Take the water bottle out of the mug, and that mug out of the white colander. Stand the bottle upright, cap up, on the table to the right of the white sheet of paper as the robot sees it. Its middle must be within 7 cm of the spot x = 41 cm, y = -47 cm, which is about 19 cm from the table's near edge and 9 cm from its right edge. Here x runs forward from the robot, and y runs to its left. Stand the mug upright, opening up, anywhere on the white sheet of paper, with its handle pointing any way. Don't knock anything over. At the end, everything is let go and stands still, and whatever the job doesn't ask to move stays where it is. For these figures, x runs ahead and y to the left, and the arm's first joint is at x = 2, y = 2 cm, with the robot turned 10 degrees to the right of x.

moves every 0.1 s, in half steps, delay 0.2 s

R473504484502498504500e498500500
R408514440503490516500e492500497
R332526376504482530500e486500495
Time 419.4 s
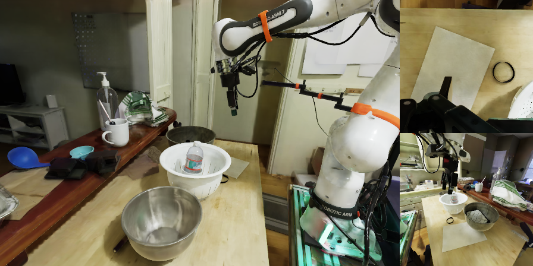C521 R542554447526597497479503402088e618467377

R282536313503478540500e483498491
R338530347502484528500e486500493
R364528344498488526500e488500493
R406518383496494522500e494500494
R439512426495498518500e500500496
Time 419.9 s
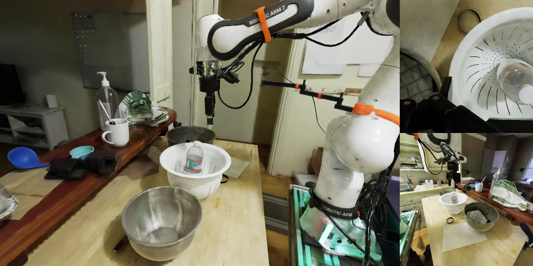C521 R513557423509600502490502400088e616466376

R471506462497500510500
R491504487498502506500
R498504496
R500504496
R500504496
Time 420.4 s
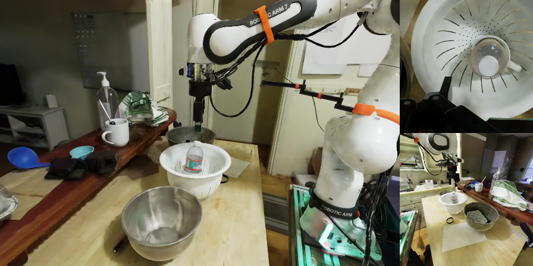C521 R504559412502600501494501400088e615466375

R500502496
hold
hold
R504498498
R504496498
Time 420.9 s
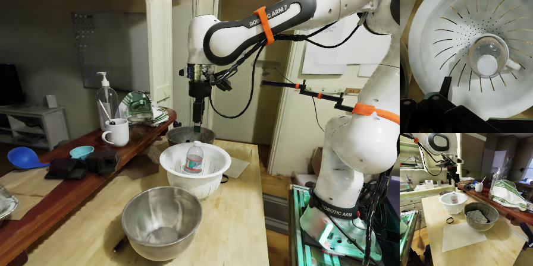C521 R503560411500600500493500400088e615466375

R504496498
hold
hold
hold
hold
hold
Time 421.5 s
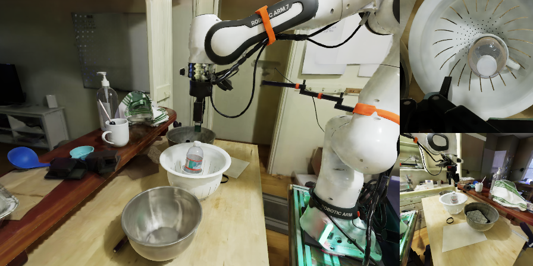C521 R504559411500600500492500400088e616466375

hold
R496522498494498504500e496500504
R490564493481498515500e495500510
R490602497472498526500e495500516
R496606506474498526500e495500518
R501578510485498519500e493500514
R500542506493496510500
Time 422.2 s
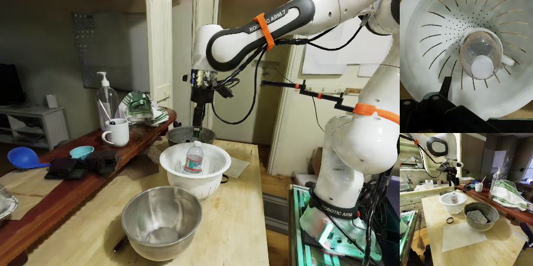C521 R502567410492599491491490401088e616466376

R494512500500494506500
R490500497500494504500
R492498497500494502500
R494500500500494502500
R494500502
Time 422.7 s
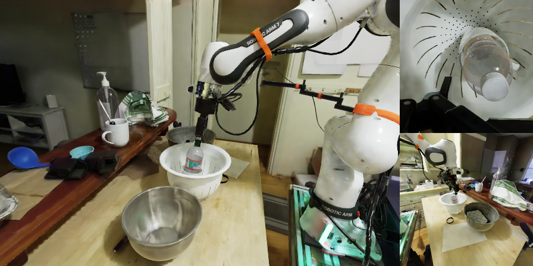C521 R503574411486598486491485402088e616466377

R496500502
hold
hold
hold
hold
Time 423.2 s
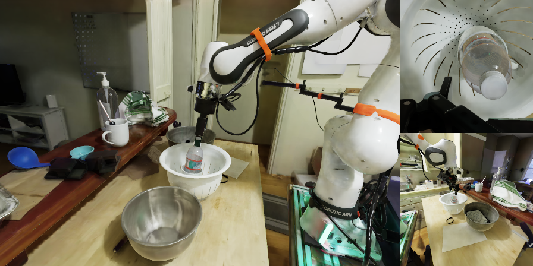C521 R503574411485598486493485401088e616466377

hold
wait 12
R500500500500500500460
R500500500500500500460
R500500500500500500460
R500500500500500500460
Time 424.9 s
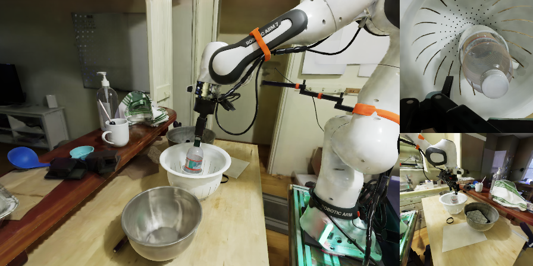C521 R503574411485598486493485401080e615466377

R500500500500500500460
R500500500500500500460
R500500500500500500460
R500500500500500500460
R500500500500500500469
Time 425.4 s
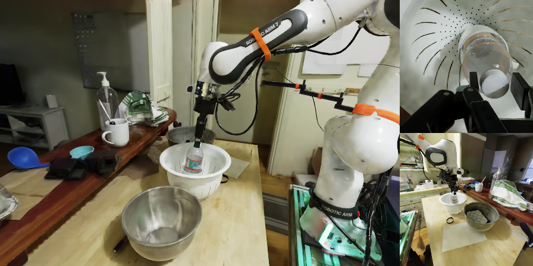C521 R503574411485598486493485401035e615466377

R500500500500500500473
R500500500500500500473
R500500500500500500473
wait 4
R506466502
R510434507
R513400511
R519374515
R525362518
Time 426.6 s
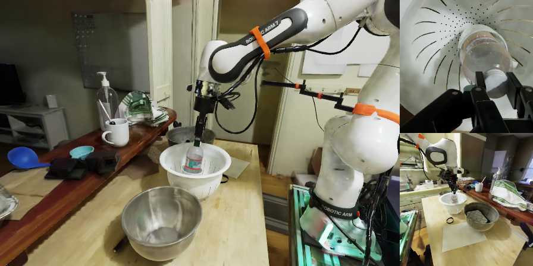C521 R502572411486598485494484401027e616466377

R529360520
R530356524513506491490
R532354530521510481490
R531354542528512474490
R529356550530514470490
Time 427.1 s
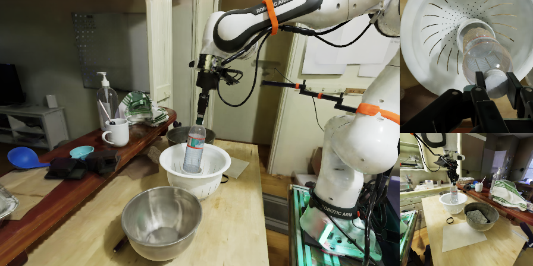C521 R504551414487598485495484401027e622467376

R521396544524512478490
R512436535515510485490
R504472524511508489490
R507490521509508491490
R507492517507506492490
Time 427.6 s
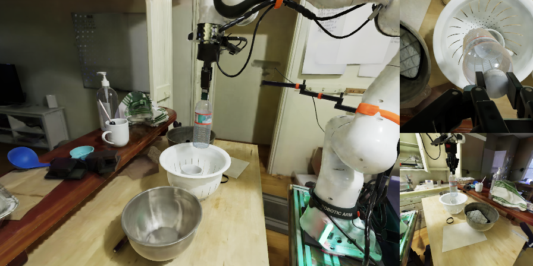C521 R508532418497600496490496401027e621467375

R509488515506506494490
R507484511506504496490
R506486506504504498490
R504492502
hold
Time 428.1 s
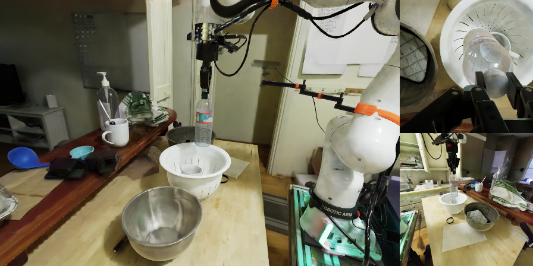C521 R508531420500600499488499401027e619467375

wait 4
R498502524498504500490e492500505
R498502594496520502490e463498519
R506504697494542504490e423500547
R529510809492566503490e386508582
R520512758492552503490e398508577
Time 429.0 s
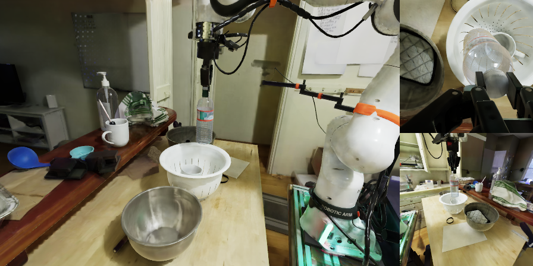C521 R509530426500600499482500402027e617467376

R551522802494560504490e384520606
R590532819498564502490e387536627
R569522743498548502490e413532602
R609526756502550500490e422544615
R617526727504546500490e438548612
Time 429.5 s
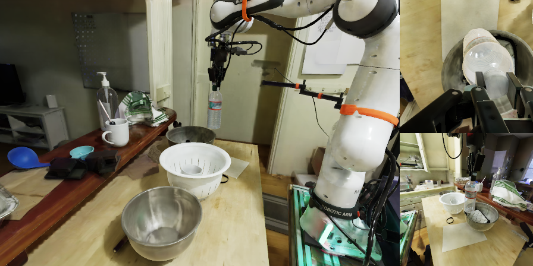C521 R525534480500600498444498417027e603469389

R600520681504536500490e453544595
R558512618502522500490e467532566
R512502559502508502490
R479496519
R472492502
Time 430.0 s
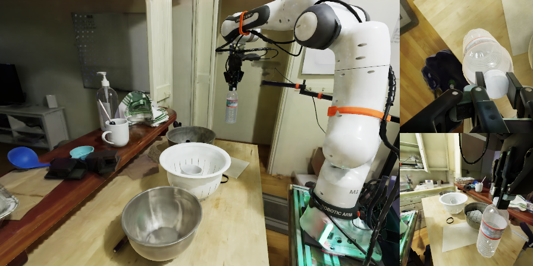C521 R548539516502600500423501436027e595474405

R478492498
R482494499
R488498499
R492500499
R496502500
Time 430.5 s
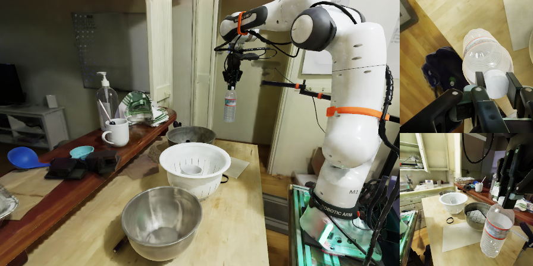C521 R545538517500600500423501436027e593475407

hold
hold
hold
hold
hold
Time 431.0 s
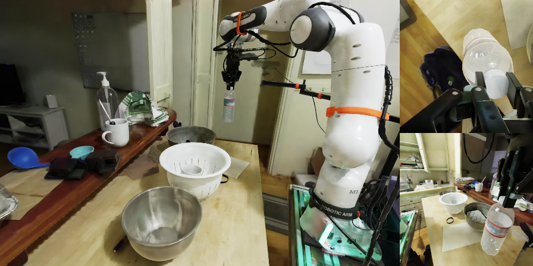C521 R544538517500600500424500436027e593476407

hold
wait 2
R500530500
R500560500
R500582500
R500602500
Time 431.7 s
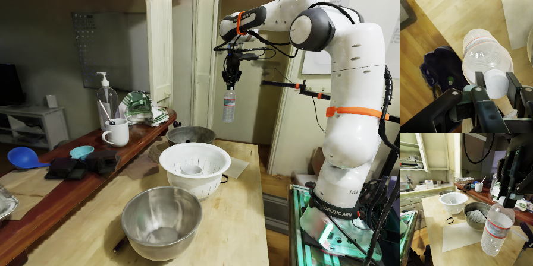C521 R545539517500600500424500435027e593476407

R500608500502500504490
R500602496
R502600494
R502596494
R501592492
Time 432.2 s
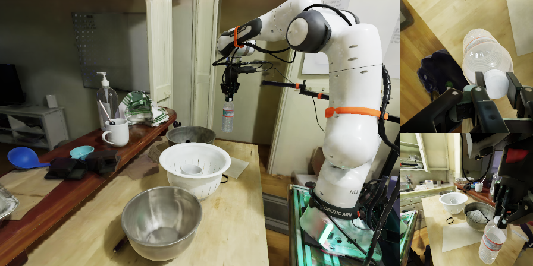C521 R544555518501600498424499435027e591477408

R501568492
R499560492
R499550492
R498546494
R499542492
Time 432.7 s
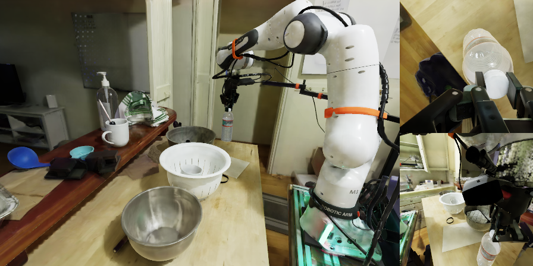C521 R545569518500600498424499435027e590478410

R499538492
R499532492
R499530492
R496528494
R496528494
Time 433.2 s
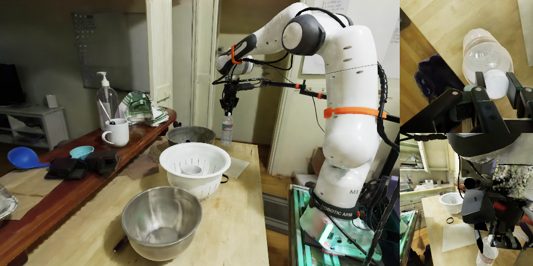C521 R545575518500600498424499435027e589479410

R496526494
R497520492
R497514492
R497510492
R497508492
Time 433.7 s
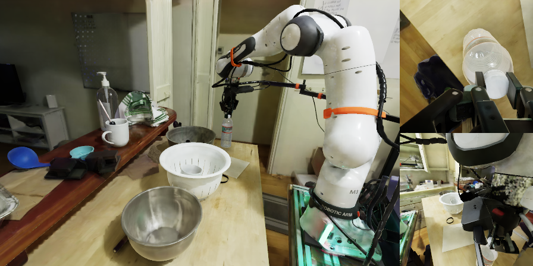C521 R545578518500600498424499435027e588479411

R497508492
R499506490
R501506488
R501506490
R501506492
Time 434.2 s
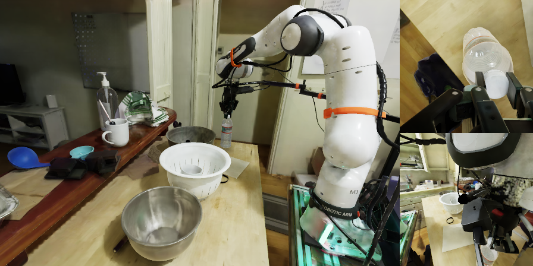C521 R545578518500600500424499435027e589479411

R500506494
R500506494
R500506496
R500506496
R500506496
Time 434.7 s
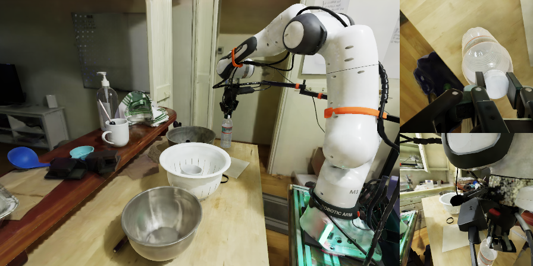C521 R545578517498600501424499435027e589478410

R500504496498502500527
R500502496498502500527
R500500496498502500527
R502494500498502500520
R504446506500502500511
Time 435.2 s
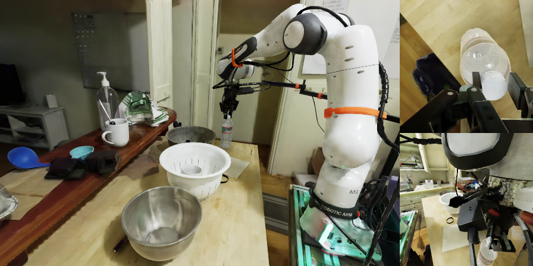C521 R544579516498600500424499435038e590478410

R505402508
R507404509
R509422509
R513454511
R513480511498504494500
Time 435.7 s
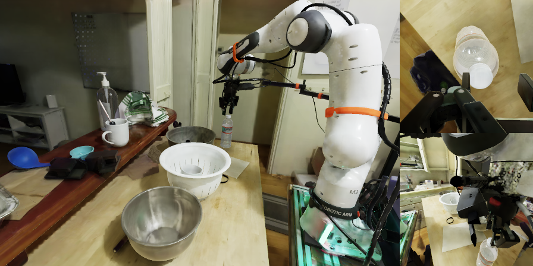C521 R543572515496600500425497434054e591477408

R513492513498504494500
R509498513498504494500
R503500512
R499504510
R497504508
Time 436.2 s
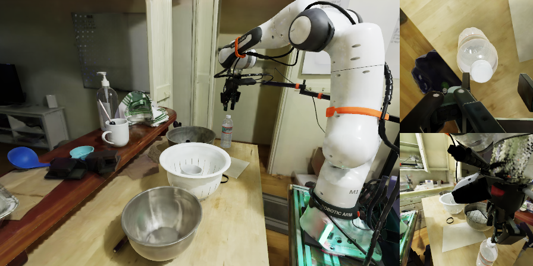C521 R545567516497600499424497435054e592476407

R498502504
hold
hold
R500498496
R500498496
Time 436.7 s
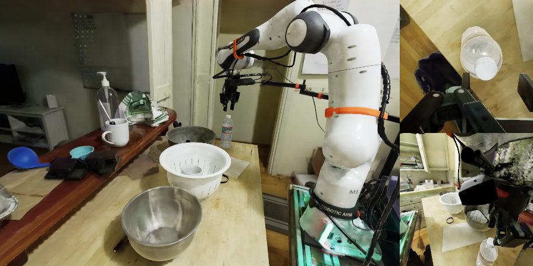C521 R545568517499600499423498436054e591477409

R500498496
R500498496
R498498496
R498498496
R498498496
R485500483500496502500e505494488
R450506446500488506500e508486474
R401512391497476510500e513476453
R352518321495464516500e523464425
R324524255495452520500e537456402
R371518303497464518500e538462418
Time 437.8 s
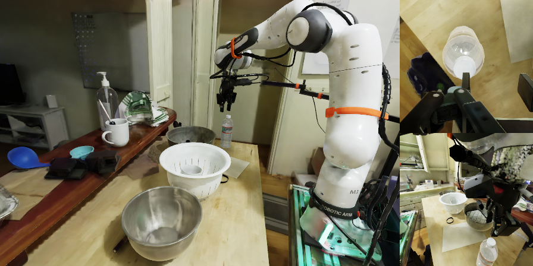C521 R537569510498600497428497431054e591476406

R386520268497460518500e554460410
R406524241497456520500e571462405
R438520295497466516500e561470424
R448524266499460516500e574472419
R468526261501458516500e580476419
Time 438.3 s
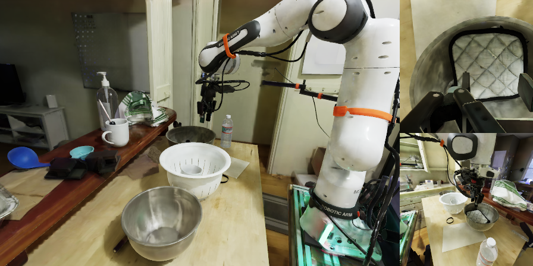C521 R509573469494599492450489414054e594471393

R485532254501456514500e586480418
R501530280503460512500e583484426
R517522345503472512500e572490445
R520512419503484512500e555494464
R516504469501494510500
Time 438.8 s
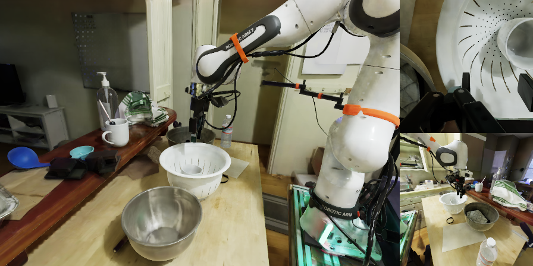C521 R501578426493599489474487404054e603467381

R510500495501498510500
R504500500499500508500
R500500500499500508500
R500500500499498508500
R502500502500498506500
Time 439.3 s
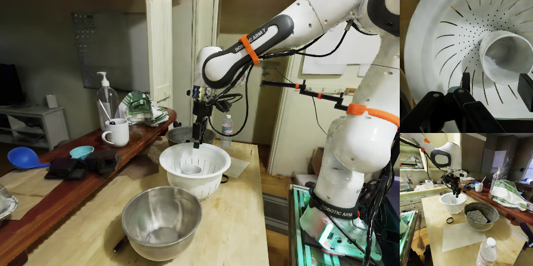C521 R503579419492599489478488403054e608467378

R504500502
hold
hold
hold
hold
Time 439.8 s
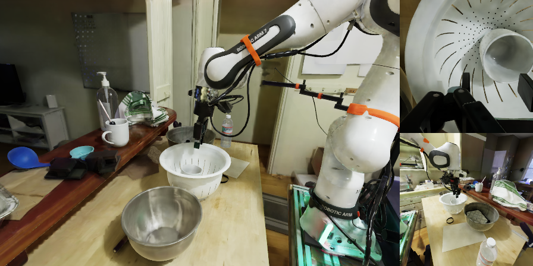C521 R504579419489599489479487403054e609466377

hold
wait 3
R494516500e490500505
R484554495500500502500e465502516
R475606490500500504500e434508530
R473650486e405514542
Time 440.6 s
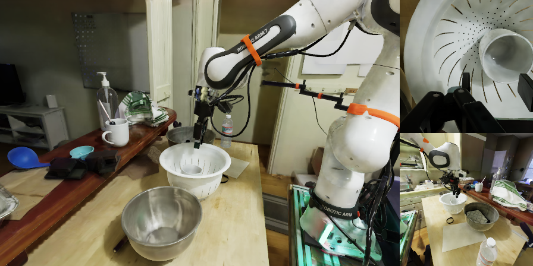C521 R503579419489599489479487403054e608467377

R479664485e393518547
R485638485500500500500e405520540
R487588489e434516528
R488542493
R488512495
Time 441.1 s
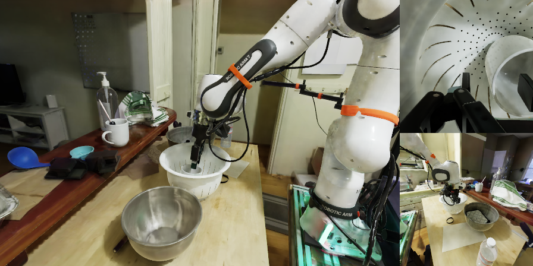C521 R501602417486599490479487403054e597468382

R488498495
R490498495
R492498497
R496500502
hold
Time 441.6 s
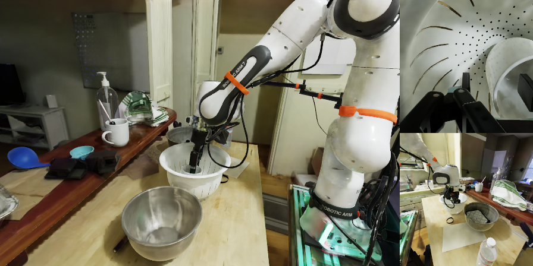C521 R500605416486598490479487403054e594469383

hold
hold
hold
hold
hold
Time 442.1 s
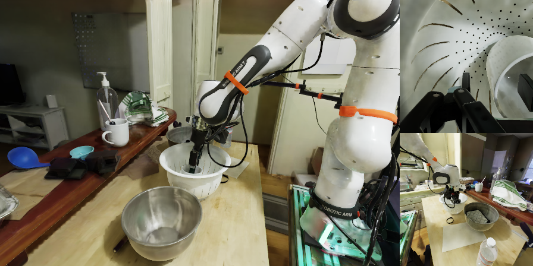C521 R500605416485598490479487403054e594469383

R500502498498498498460
R500502498498498498460
R500500498498500498460
R500500498500500498460
R502498500500500500467
R502498500500500500476
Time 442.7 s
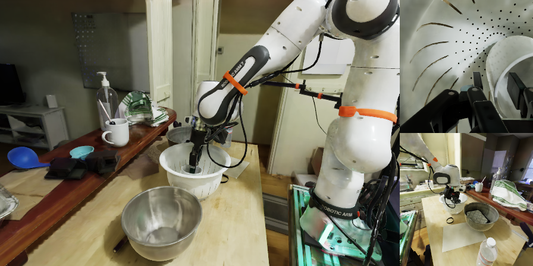C521 R500605416486598489480487403028e593469384

R502498500500500500485
R502498498500500500493
R502500500500500500493
R502500500500500500493
hold
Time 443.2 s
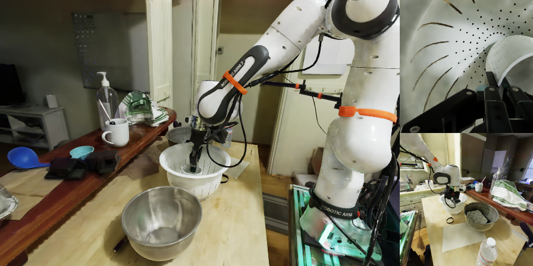C521 R499605416486598489480486403007e594469383

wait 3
R504450500502502496493
R504402500504502494493
R506354504509506491493
R505320510513508489493
R507354513513508493493
R513356515515510491493
R517360517515510487493
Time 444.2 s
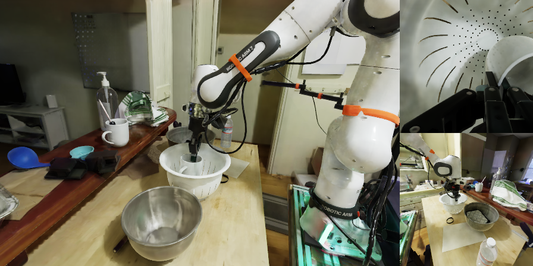C521 R500589416492599490479489403007e601468380

R520346523515510485493
R518332529515510489493
R512372527513508493493
R508418523510508497493
R505462516510506497493
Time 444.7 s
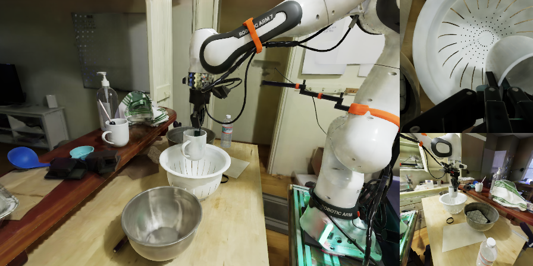C521 R503564417499600495477495403007e611466376

R501486514508506497493
R499492514508506499493
R497492514508506499493
R497492512506506500493
R495492510
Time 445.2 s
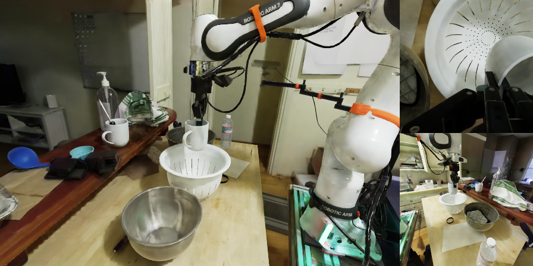C521 R504558419500600498475498403007e613466374

R496494506
R496496504
hold
hold
hold
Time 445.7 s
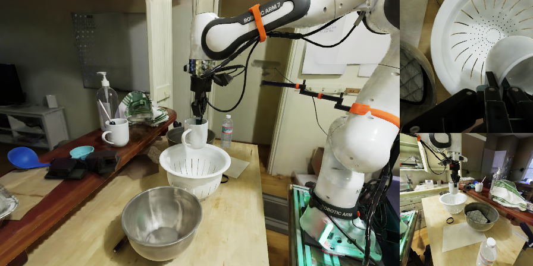C521 R504557420500600500473500404007e613466374

hold
R521504538500508500493e504500502
R584514626500530500493e518500505
R675528725500556500493e534500504
R661528694498548500493e534500502
R723540704498558504493e549502493
R739542663498558506493e557504484
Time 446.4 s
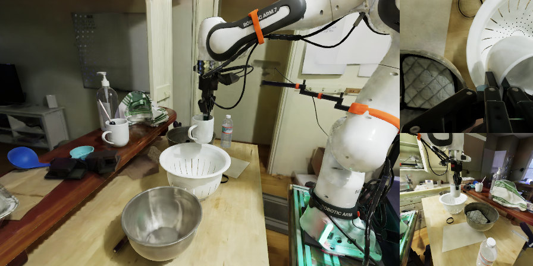C521 R515558439501600500458501409007e614466375

R681532603500542506493e552504479
R646526562499530508493e548504477
R569514513499512508493e536504478
R527510492502502506493
R505508484502498506493
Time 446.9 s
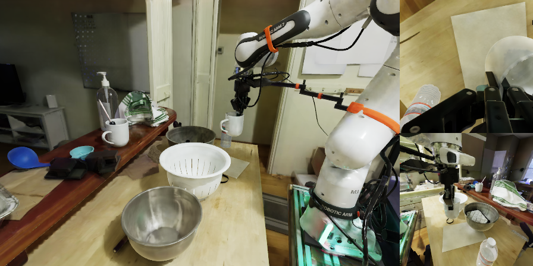C521 R552564469501600498430499429007e619467376

R499506486502496504493
R499506486502496504493
R499504486502496504493
R499504488502496504493
R501502490
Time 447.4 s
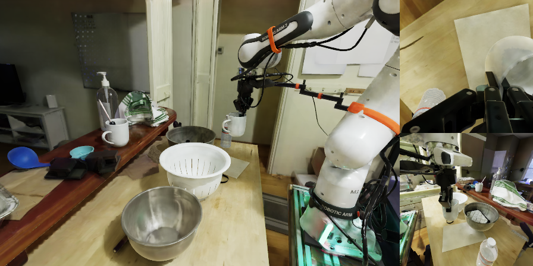C521 R554564469500600498429499430007e620467375

R500500494
hold
hold
hold
R500500504
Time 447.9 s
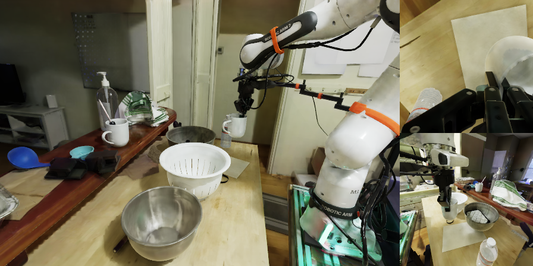C521 R554564467499600499430498429007e622467373

hold
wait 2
R498530504
R498560504
R498584504
R498602502
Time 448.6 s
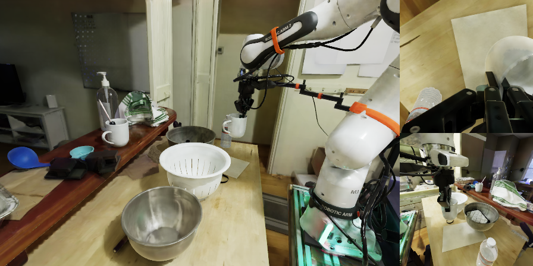C521 R554565468498600499430498428007e622467374

R498608502
R498602502
R498602502
R498600500
R498594500
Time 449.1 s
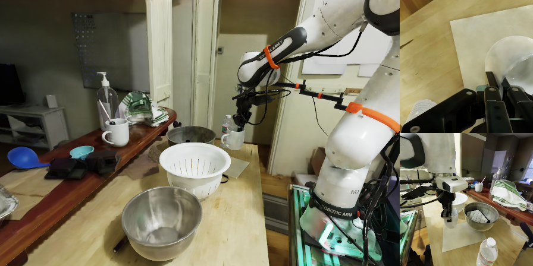C521 R554582468499600500430499428007e617467379

R496572500
R496560500
R494552500
R494546498
R496544496
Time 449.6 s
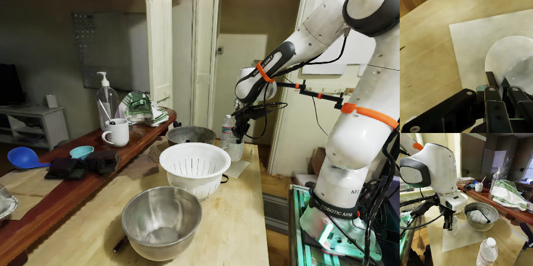C521 R554597468500600500431500428007e611467385

R496538496
R498534496
R498530496
R498528496
R498528496
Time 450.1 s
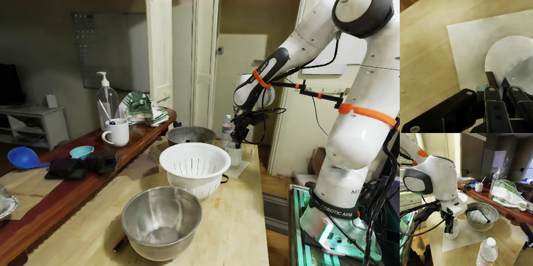C521 R554603468500600500431500428007e607468388

R498526496
R498520496
R498514496
R498512496
R498512496
